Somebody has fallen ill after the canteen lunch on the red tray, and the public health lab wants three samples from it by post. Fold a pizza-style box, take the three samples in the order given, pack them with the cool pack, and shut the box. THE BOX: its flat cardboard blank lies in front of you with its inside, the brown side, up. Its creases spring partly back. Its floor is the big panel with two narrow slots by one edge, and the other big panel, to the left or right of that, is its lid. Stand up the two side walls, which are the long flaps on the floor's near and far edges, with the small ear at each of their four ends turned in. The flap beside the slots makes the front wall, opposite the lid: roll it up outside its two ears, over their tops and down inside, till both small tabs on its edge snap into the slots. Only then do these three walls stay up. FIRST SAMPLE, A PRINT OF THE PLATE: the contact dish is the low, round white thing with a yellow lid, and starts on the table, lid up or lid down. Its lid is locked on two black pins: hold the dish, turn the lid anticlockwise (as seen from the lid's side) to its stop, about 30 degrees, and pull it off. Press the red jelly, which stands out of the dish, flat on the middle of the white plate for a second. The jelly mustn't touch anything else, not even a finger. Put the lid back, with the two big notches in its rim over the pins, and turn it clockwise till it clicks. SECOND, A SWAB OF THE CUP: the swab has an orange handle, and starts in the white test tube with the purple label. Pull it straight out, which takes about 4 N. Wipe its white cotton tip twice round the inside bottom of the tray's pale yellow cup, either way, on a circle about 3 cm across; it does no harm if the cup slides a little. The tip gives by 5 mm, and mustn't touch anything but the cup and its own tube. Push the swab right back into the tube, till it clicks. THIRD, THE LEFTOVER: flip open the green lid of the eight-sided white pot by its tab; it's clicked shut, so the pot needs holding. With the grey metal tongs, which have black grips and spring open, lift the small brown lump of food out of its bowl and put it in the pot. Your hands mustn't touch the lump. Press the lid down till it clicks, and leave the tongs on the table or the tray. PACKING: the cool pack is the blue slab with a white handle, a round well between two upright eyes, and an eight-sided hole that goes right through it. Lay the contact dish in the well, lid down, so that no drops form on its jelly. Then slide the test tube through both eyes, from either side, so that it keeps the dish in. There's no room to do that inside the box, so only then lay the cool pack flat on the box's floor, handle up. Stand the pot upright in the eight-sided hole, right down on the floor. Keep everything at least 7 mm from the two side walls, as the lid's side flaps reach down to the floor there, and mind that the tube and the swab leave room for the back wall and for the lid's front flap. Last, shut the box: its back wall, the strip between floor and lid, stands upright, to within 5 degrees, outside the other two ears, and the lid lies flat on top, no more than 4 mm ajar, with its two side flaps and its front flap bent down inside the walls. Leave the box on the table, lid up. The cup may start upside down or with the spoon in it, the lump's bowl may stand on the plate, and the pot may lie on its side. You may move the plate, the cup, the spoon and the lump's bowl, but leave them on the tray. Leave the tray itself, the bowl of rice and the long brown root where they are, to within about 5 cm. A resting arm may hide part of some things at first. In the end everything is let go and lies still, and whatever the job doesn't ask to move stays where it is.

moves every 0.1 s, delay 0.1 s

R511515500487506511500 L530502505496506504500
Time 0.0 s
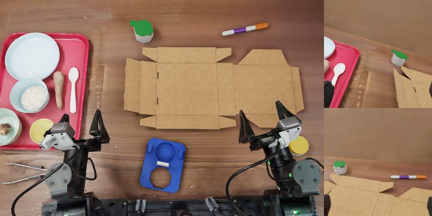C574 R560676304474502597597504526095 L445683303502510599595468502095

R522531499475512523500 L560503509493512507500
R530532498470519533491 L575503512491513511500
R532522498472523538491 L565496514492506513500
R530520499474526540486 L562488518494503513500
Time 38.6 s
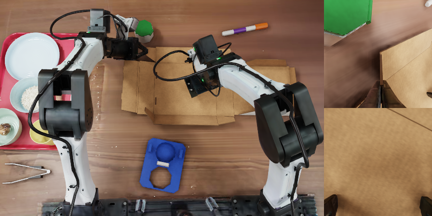C574 R531727340491597521592500539080 L485717366571565528571438466002

R502506496 L504498490517490516499
R502506496 L504498490517489515499
R502506496 L504500490517488513499
R502506496 L504500490517488513499
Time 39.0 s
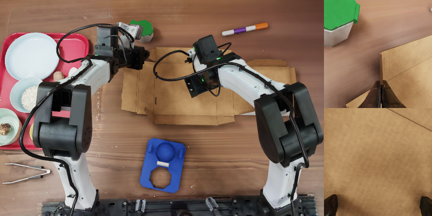C574 R531727340491597521592500539080 L487715362557564551582459460002

R502507496 L503502489517487512499
R502506496 L503503489517486511499
R502507496 L503504489516485510499
R502507496 L502505489516485509499
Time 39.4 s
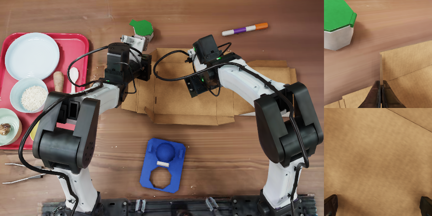C574 R531727340491597522592500539080 L489714359544554572590477462002

R504495495496493501500 L500504492509488506499
R506483494494485502500 L499504496503493504499
R507471497495479505500 L498504499500496502499
R505459506498476509500 L498504499499497502499
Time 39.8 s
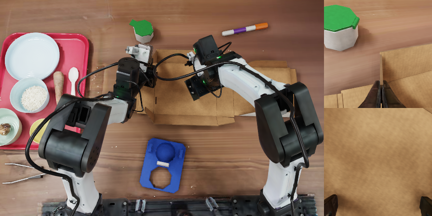C574 R533727336492599513589501546080 L490715357536549579593484467002

R502447516503475514494 L498504499499497501499
R498438522507474517494 L498503499
R494439524509474518493 L498503499
R491441527511474519500 L498503499
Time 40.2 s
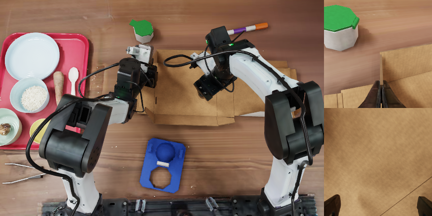C574 R536720334485599500575511565074 L490715357535549580593484468002

R486449532512474519494 L497503500
R484458534511474519500 L497503500
R481472536510475518495 L498503499
R481482536509475518500 L498503500
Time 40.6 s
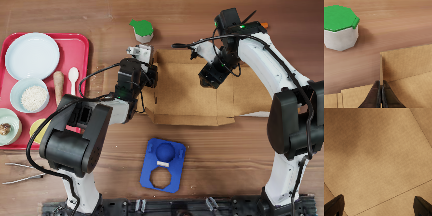C574 R534710340473596498555517582067 L490715357535549580594485468002

R480484538510476518495 L498503500
R480483540511476519500 L498503499
R483482540512478519494 L498503500
R486482537512481519500 L498503499
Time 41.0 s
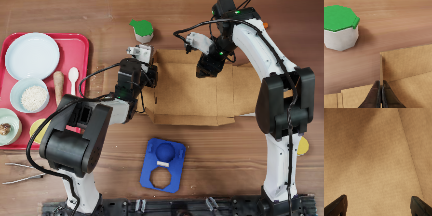C574 R528713349462592492531521593060 L490715357535549580594485469002

R490481532512485518500 L498503499
R493478524510490514500 L498503500
R496478521510493513500 L498503500
R497478521509494512500 L498503500
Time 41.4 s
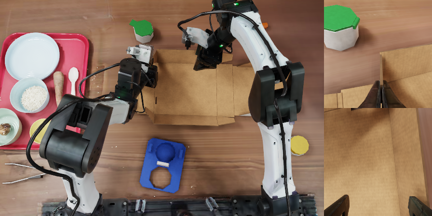C574 R526714355455588489514519597057 L490715357535549580594485469002

R498480522509495512500 L498503500
R499482521508495511500 L498502500
R499481520508496511500 L498502499
R500481521508496510500 L499502499
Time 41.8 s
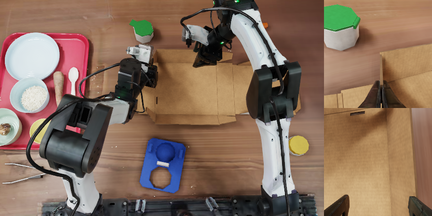C574 R525715358451586489507517598057 L490715357534549580594484470002

R500482521508496510500 L500502499
R501482519508498509500 L500502499
R502482517508499508494 L500502499
R503482515507501507494 L500502499500503503499
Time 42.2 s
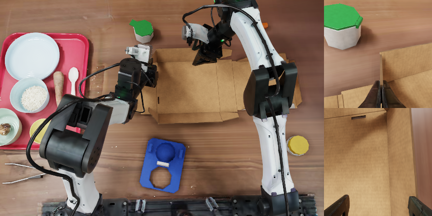C574 R524715360448584487501516599056 L490715357534549580594482471002

R503481515507501507500 L500502499500503503499
R502480514506502507500 L501502499501503503499
R502480514506502506500 L502501499501503502499
R502482512505502505500 L502502498500503502499
